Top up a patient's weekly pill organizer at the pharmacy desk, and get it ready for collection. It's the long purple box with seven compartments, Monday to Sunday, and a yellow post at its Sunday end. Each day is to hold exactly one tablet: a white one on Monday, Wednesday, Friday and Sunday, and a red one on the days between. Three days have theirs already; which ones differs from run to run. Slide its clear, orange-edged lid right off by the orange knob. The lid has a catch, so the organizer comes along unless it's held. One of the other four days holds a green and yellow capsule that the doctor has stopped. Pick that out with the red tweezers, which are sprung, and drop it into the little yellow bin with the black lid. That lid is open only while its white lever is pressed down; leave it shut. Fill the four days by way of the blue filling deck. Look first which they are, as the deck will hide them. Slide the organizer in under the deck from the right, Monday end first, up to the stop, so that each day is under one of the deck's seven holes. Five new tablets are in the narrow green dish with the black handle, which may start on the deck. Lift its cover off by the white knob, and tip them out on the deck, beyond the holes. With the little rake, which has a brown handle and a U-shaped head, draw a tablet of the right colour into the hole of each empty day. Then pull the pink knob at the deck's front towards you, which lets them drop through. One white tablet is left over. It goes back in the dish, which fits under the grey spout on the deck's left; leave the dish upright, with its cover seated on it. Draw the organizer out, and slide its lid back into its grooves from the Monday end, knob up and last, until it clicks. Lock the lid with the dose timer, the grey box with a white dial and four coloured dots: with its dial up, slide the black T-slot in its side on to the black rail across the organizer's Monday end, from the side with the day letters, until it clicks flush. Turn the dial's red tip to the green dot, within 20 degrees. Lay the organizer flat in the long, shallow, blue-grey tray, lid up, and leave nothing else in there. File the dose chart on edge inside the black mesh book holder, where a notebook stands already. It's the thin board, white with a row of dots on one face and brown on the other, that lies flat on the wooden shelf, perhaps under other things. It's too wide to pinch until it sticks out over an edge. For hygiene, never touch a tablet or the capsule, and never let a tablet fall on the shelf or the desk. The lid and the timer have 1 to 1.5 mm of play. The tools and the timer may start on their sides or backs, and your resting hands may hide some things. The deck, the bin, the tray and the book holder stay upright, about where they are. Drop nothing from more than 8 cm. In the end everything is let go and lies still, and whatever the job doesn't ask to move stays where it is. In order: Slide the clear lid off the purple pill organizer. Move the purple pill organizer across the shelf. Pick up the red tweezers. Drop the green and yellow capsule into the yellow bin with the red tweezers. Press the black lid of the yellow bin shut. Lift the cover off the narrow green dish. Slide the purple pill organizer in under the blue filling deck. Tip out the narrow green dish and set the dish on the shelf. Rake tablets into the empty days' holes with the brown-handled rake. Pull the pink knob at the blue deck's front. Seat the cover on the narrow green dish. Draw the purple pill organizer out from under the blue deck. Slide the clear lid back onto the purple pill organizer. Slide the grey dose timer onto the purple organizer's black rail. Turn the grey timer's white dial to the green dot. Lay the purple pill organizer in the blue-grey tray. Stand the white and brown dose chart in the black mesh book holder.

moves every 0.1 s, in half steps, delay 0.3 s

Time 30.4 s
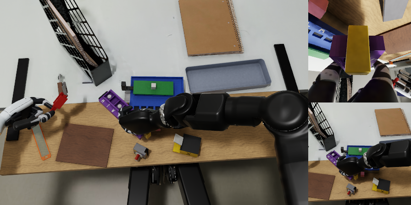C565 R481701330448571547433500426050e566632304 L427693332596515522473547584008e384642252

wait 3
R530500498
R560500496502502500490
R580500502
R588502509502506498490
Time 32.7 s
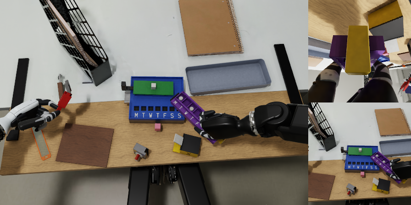C565 R537700328450570552428500431050e614627290 L432692332597504526477556579008e384645251

R578524504502506498490 L535496499490494480497
R580528504500506498490 L535494501490494482497
R580530502498506498490 L535494501490494480497
R577530505500508498490e534524466 L533492501492496481497
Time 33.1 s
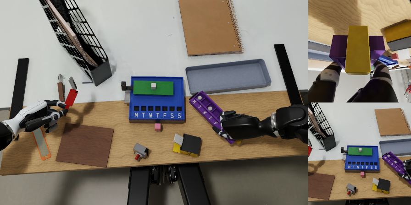C565 R551702329452569554425500433050e622628284 L439690332595492530482564574008e385648251

R576532503500508498490e532526467 L535492501490494480497
R581538498497508496490 L539492500489494478497
R571534496497506496490 L535494499492496483497
R567532498498506498490 L537494501490494480497
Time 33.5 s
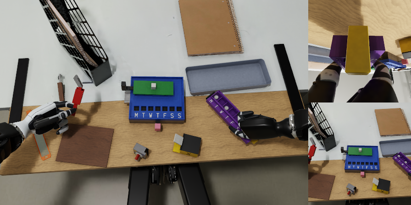C565 R564706330453569556423500436050e628630279 L445689332592482534488571569008e385651252

R570534502 L543490501487492474497
R551528500 L533496499492496483497
R522532496e509530486 L535494499492496483497
R501534494498502498490e504538491 L539488502487492476497
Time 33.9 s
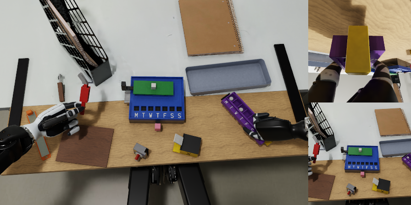C565 R576711331455569557421500438050e631634275 L451687332587471540496577563008e387654253

R502548487 L551486500486494470497
R505554483495500497490 L553490497486494470497
R504536489498498498525 L551490500486492470497
R500518492498498498525 L553488499486492470497
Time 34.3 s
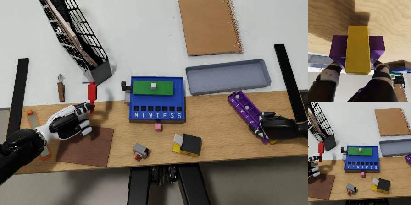C565 R580714333456568559420500440050e632638273 L458685333580462547505582557008e388658253

R503478495498500498516 L551488500488492472497
R505446495500500498505e520470480 L551488498488492472497
R506452501e518476480 L533492499492496481497
R506454499498500500500 L530492498492496483497
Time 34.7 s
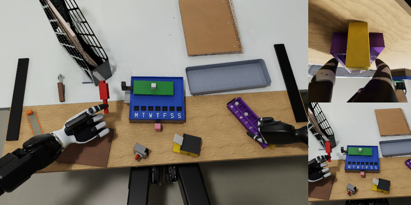C565 R581719331457570557420500440063e632641273 L468683333569453555519585549008e392664255

R494450493492500500500 L529490502490494482497
R484436499496500503500 L533490499492494479497
R481426506499502504475 L533492499492494479497
R480428504495502503475 L533492501490494480497
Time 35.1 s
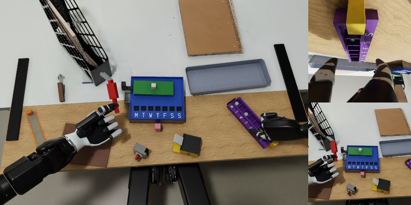C565 R580710331457571556420499440065e634636271 L474682332560449561529585544008e396670256

R478426504495502503490 L535490501490494480497
R487452505 L523492501495496487497
R486452503498500502500 L522492499495496487497e524532495
R484444501495502503500 L523492503492494483497
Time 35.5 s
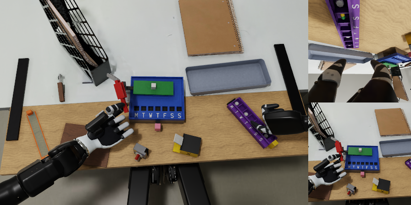C565 R576696331455571554419493441045e635629270 L481681332551446567538584539008e400675256

R476430503495500503500 L533492499489494478497
R485452505 L522496499493496485497
R478456504498500502500 L522494499493496485497
R467452501493502504500 L525492503490494482497
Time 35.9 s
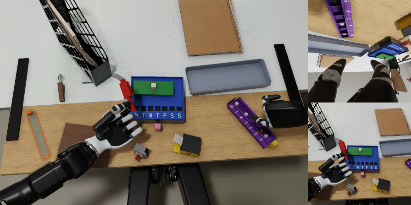C565 R572686332454572552419489443045e635624270 L485679333543444571545581537007e404681257

R464448501493500504500 L533490499492494479497e547548490
R450450506493500506500e472456524 L536488499491494477497e556554486
R438462507491502506500e464456532 L538492498487494476497
R442462508495498505500 L534494497490496480497
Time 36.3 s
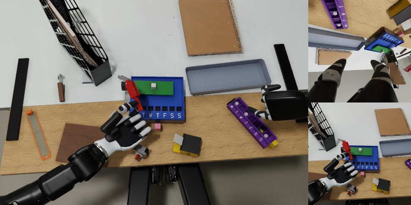C565 R567676332452572550418484445045e633619271 L490678333535444575553578534007e410686257

R432472508495498507500 L531490500492494479497e558544486
R428494509489500506500 L531492502490492480497e569548480
R429506504487498505500e450484543 L535492499489494478497
R427510505487500507500e446484544 L536492497489496478497
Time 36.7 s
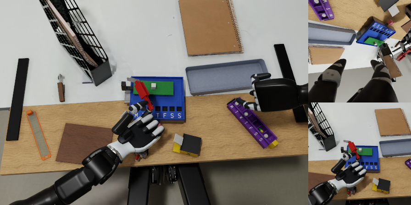C565 R557667334448571547418476447045e628613276 L496677333525445580561572531007e419694255

R420500506491500506500 L531490500490494480497
R413498506491498508500 L531490500488494480497e581538475
R447506501493496504500 L520494500493496485497e568534472
R449512500493498504500 L510498498496498491497
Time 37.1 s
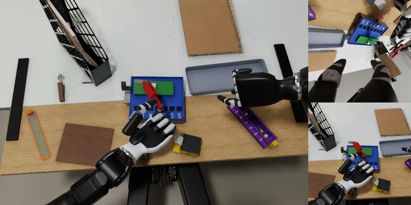C565 R544668335445572542419467452045e621611283 L502675332514448584569566529007e431701253

R438510505489502506500e450496533
R423512504485502507500e438498537 L496500503
R445508499492496502500 L496502503e518510486
R441502500495496503500 L496502503e521512483
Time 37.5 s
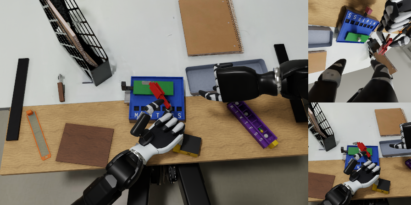C565 R533666337442571539420460455045e614612288 L506674332509450586574561528007e440705250

R439508502491500504500
R439510500491500506500
R446514497491500504500
R459520500492500502500e459504517
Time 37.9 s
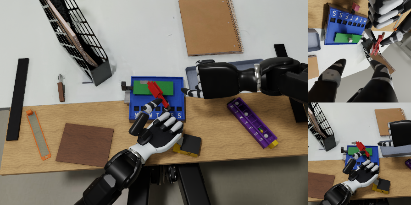C565 R521666339439571536422453458045e605612293 L506674332508450586574561528007e442706248

R468522503e462502514
R471518500
R475510499498498500500 Le511506492
R482510500 Le511506492
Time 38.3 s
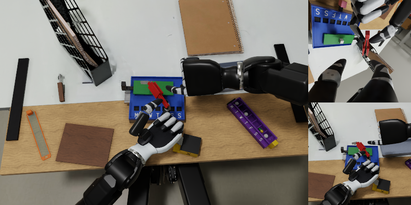C565 R513668340437570533423449462045e598613297 L506674332508450586574561528007e442706248

R484512501496500501500
R484514501
R485516499
R489514498e481498506
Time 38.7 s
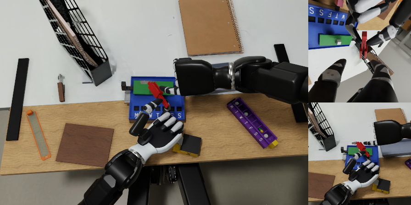C565 R509669341437570533423449462045e594614298 L506674332508450586574561528007e444707247

R495512497e486494503
R497506496
R496500499
R500502498
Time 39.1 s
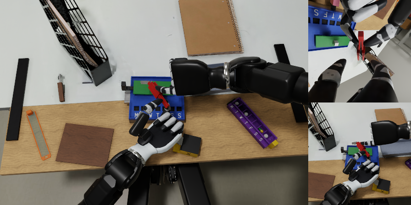C565 R507671341437570532423448463044e592615299 L506674332508450586574561528007e444707247

R500504498
R500504498
hold
hold
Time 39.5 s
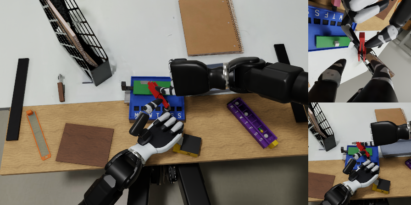C565 R506671341437570532423448463044e591614300 L506674332509450586574561528007e444707247

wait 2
R493508504500500500493
R483516506502498502493
R486514503
R486518501
R486518503
R486516503
R490512500
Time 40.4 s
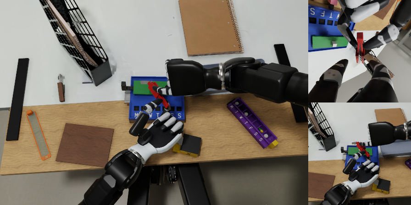C565 R504672342436570532424447462039e589616300 L506674332509450586574561528007e444707247

R492512502502496500500
R490512502
R488514502e480502504
R488516502e480502504
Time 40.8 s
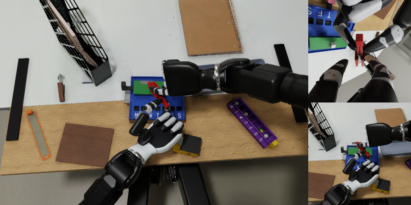C565 R502674343435569532424447462039e586618301 L506674332509450586574561528007e444707247

R490508502
R492500500502498500493
R498500498502500500493
R500498500502500500487
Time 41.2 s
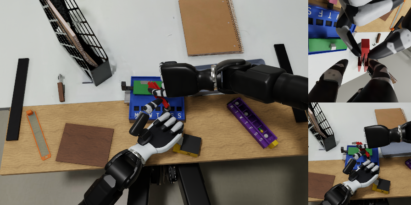C565 R501677343436570531424448460039e584619302 L506674332509450586574561528007e444707247

R500498502500500500487
R500500500500500500489
R502502500500500500494
hold
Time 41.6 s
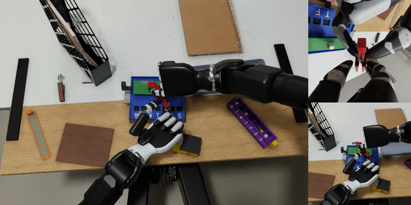C565 R500677343435569532425448460021e583619302 L506674332509450586574561528007e444707247

hold
hold
hold
hold
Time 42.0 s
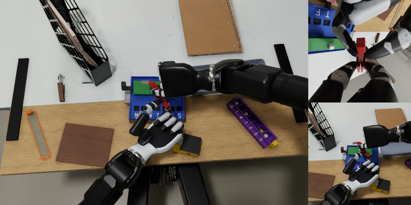C565 R500677343435569531425448460010e583619302 L506674332509450586574561528006e444707247

hold
hold
hold
L500500500500500500525
L500500500500500500525
L500500500500500500513
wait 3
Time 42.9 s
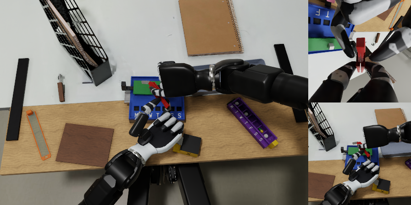C565 R500677343435569531425448460010e583619302 L506674332509450586574561528019e444707247

hold
L497508484
L494512473
L496516468
L498508480
L499508484
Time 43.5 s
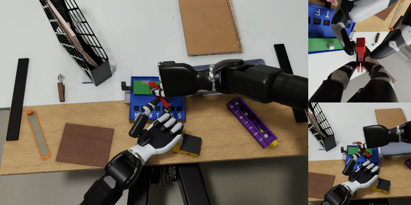C565 R500677343435569531425448460010e583619302 L505675331508451586574562528020e444708246

L499506484
L498508482
L499508484
L499508484
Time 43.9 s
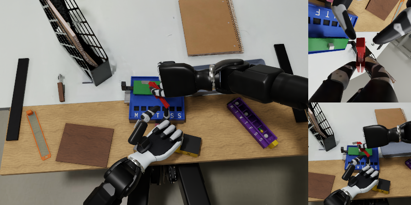C565 R500677343435569531425448460010e583619302 L505677328508451587574562528020e443709242

L499506484
L499504486
L498502492
L499500494
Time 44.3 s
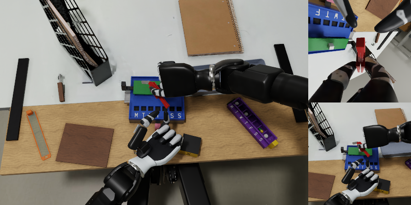C565 R500677343435569531425448460010e583619302 L505678325508451587574562528020e443710239

L499498496
L502496498
L502496498
L502496498
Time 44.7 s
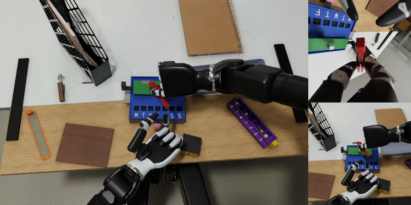C565 R500677343435569531425448460010e583619302 L505679324508451587574562528020e443710237

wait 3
R527490503500500498500
R555480507
R556478513502502498500
R564486505502500491500
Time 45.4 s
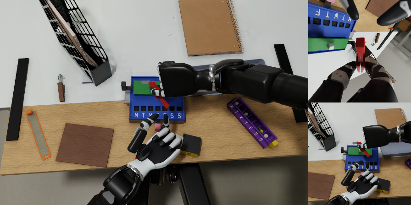C565 R500677343435569531425448460010e584619302 L505679323509451587574561528020e442710237

R572494491501496485500
R579492486501496484500
R553488497502500489500
R553488497502498491500
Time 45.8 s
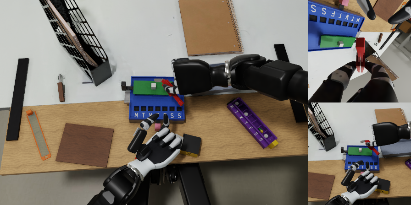C565 R510675343437572530424450459010e590615300 L505679323509451587574561528020e442710237

R565494489501496485500
R577496486501496484500e522452479
R552490495502498491500e507458484
R544482497504498491500
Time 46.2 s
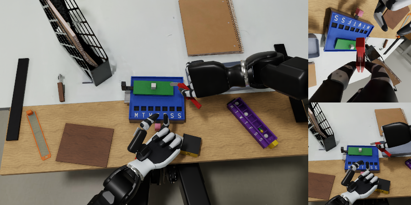C565 R521675340443577528421457456010e595610297 L505679323509451587574561528020e442710237

R555484489503496487500
R572492485503494483500
R552492495502498489500
R550490494500500492500
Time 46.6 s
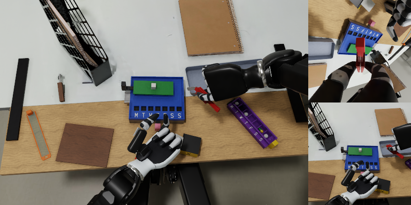C565 R533675338449582526419465454010e598604294 L505679323509451587574561528020e442710237

R563494487501496485500
R576494484501496484500
R550492494502498491500
R550492494502498491500
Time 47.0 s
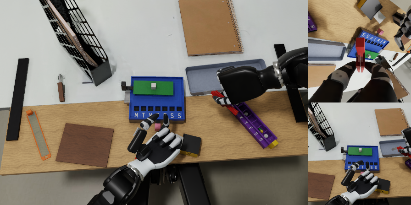C565 R544674335456587524417472451010e602600291 L505679323509451587574561528020e442710237

R565496487499496486500
R574496483499496484500
R549492492502500489500
R548498494502500489500
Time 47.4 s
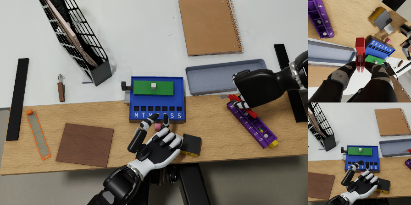C565 R555674332463590523417479448010e606597288 L505679323509451587574561528020e442710237

R561508488501496485500
R566512484501496485500
R563524487501496485500e530512486
R559536488499496486500e529522492
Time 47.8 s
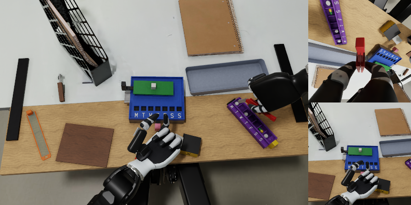C565 R567675330472593522417487446010e609595285 L505679323509451587574561528020e442710237

R552544487498500488500
R548558486498500488500
R541564492498498490500
R539570492498498490500
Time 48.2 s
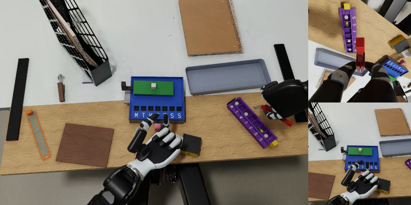C565 R578679327480596522418496443010e613596283 L505679323509451587574561528020e442710237

R535570491498498490500
R529562490498498490500
R523552491498498492500
R517542494499498494500e511532504
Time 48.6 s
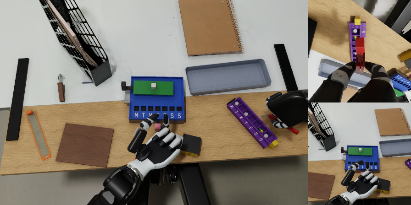C565 R585690325486597521419501441010e615601284 L505679323509451587574561528020e442710237

R515534495e513530502
R513524495
R513522495499502496516
R506520501501502496516
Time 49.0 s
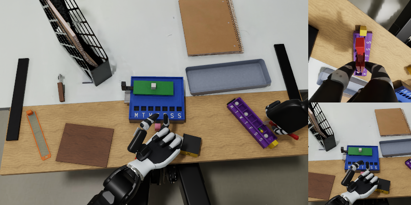C565 R588699324489597520421504439010e616607286 L505679323509451587574561528020e442710237

R504520501500500498508
R502518500
R502520500
R502520500
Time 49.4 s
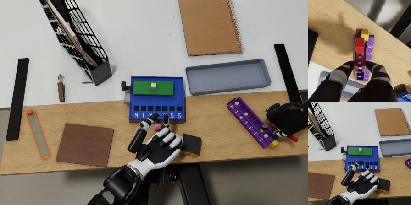C565 R590702324491598520420505441016e616610286 L505679323509451587574561528020e442710237

R502514500
R502508500
R502504500
hold
